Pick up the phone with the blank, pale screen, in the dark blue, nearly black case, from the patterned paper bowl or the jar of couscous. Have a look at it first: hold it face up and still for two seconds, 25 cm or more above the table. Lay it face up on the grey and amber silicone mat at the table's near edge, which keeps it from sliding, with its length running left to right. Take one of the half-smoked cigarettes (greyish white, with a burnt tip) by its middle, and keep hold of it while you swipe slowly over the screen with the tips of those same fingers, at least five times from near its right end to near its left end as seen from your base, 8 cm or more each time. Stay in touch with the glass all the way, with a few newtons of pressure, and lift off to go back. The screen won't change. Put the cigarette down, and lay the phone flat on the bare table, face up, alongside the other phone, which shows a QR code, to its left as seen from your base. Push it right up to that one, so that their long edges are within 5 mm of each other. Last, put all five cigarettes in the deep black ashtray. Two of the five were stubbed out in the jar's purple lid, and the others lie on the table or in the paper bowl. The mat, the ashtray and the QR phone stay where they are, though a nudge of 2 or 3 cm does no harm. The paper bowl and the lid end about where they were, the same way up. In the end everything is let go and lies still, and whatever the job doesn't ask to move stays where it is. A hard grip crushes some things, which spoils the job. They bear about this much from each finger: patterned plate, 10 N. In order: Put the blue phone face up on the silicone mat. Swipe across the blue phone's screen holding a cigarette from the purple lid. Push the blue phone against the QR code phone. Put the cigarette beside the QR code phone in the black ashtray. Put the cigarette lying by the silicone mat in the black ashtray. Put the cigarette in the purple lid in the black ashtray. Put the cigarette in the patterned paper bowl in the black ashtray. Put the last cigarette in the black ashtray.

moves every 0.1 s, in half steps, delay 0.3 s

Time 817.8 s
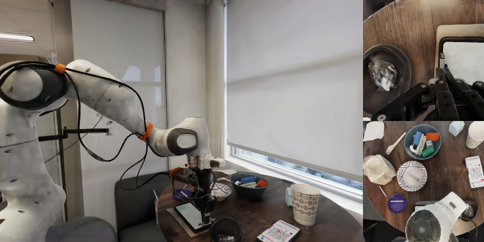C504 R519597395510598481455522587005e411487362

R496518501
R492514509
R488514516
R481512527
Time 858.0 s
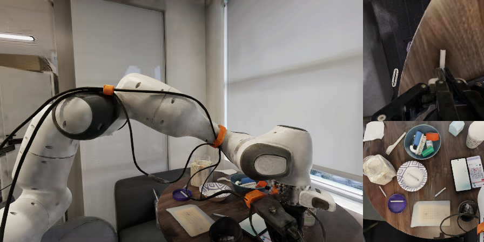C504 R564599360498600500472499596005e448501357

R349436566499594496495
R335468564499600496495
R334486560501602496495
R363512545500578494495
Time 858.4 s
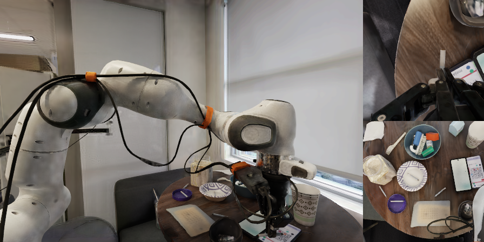C504 R554583368498600500502501600005e437495358

R395532533501556491495
R436548516501534489495
R466558504503520489495
R485546500503512491494
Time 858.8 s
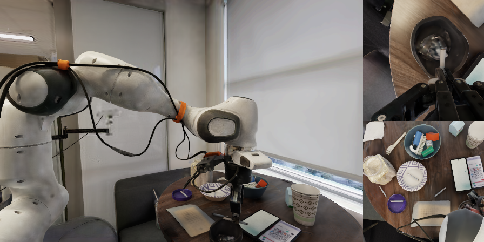C504 R536583376495600499539503592005e424490359

R495532497503508491494
R502514499503506491494
R504502499503506491494
R504498499503504491494
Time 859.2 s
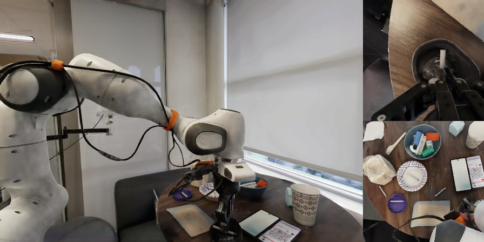C504 R529592377496600498548503588005e420488359

R504496499503504491494
R504496499503504491494
R504496499503504491495
R499494498502504493494
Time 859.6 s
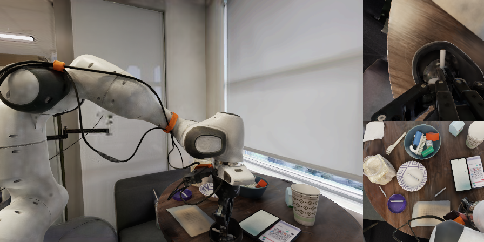C504 R530593377496600499548503588005e420488359

R496494499503504495494
R494492500
R494494502
R497496503
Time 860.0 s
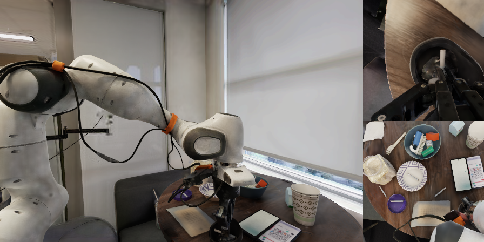C504 R531594377499600499549501587005e419488359

hold
hold
hold
hold
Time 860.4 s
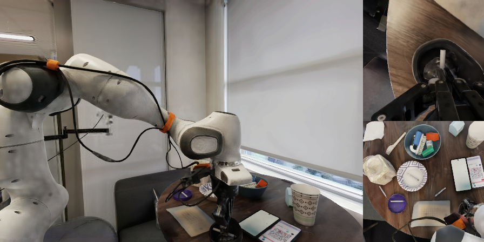C504 R530592377500600500550500587005e417488358

hold
hold
R502502499500500500514
R502502499500500500512
R502502499500500500512
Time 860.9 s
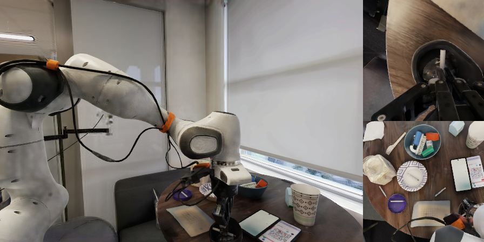C504 R530592377500600500550500587006e417488359

hold
R503486501
R503470501
R503422501
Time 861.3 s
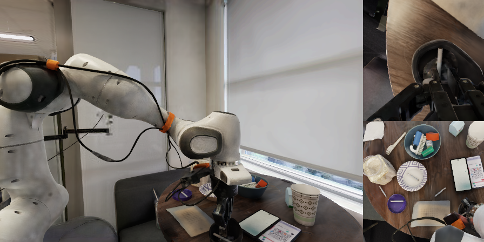C504 R530592377500600500550500587018e417488358

R500376500
R479382540499498503500
R459404578499494504500
R455476619499490504516
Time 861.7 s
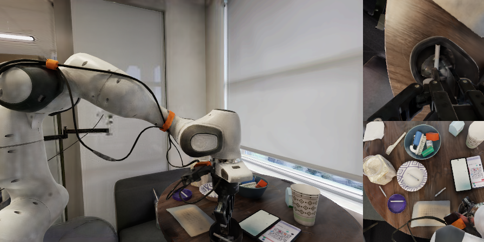C504 R531587377502600500550499587018e416488359

R462536642498486507516
R494578644498486507513
R531598639497486505500
R553602609499488503500
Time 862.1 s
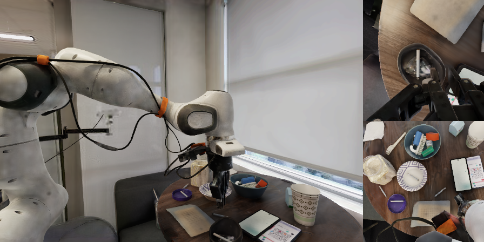C504 R527578392502600501546498589030e414488360

R564596585497490503500
R556580545496494501500
R542564520
R527542506
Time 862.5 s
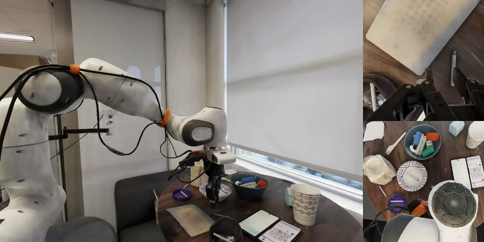C504 R529593411500600502540498591034e423490364

R517526501495498497500
R512508498495498497500
R500500500500500500500
hold
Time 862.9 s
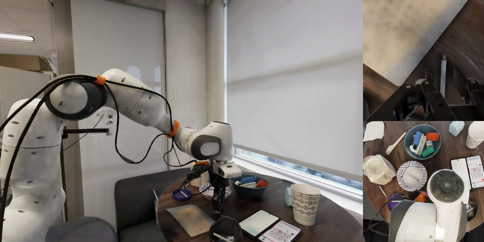C504 R533603414499600502540498592034e431493367

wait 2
R500484500
R500468500
R506434498
R511400496496498499500
R505428494494498500492
R498466494492498502492
R493496492492498502494
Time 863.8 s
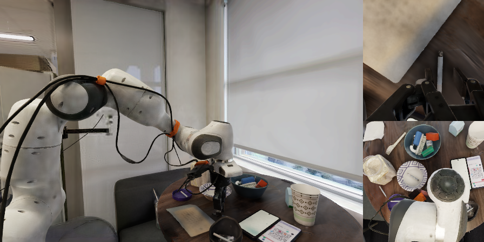C504 R535598414500600503540497592034e431493366

R491506490493498504500
R493504490493498504500
R493500490492498502500
R493498490492498502500
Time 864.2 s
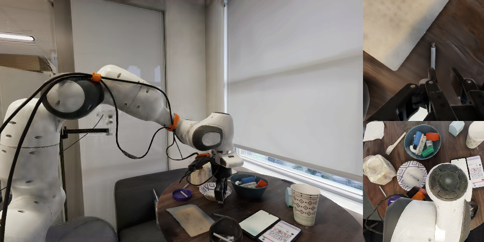C504 R536594415501600503540497592026e430492366

R493496490492498502500
R493496492494500502500
R494496495
R497494499
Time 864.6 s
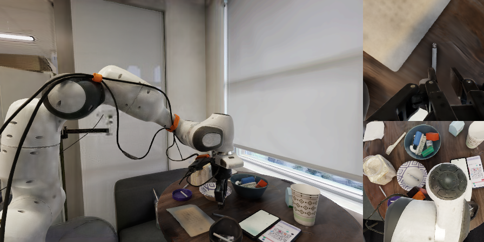C504 R536595414501600502539498592026e430492366

R498494501
R500494500
R502494499
R501496497
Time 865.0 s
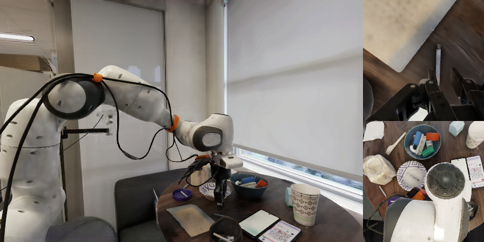C504 R535595414500600500539500592026e430492366

R501498497
hold
hold
hold
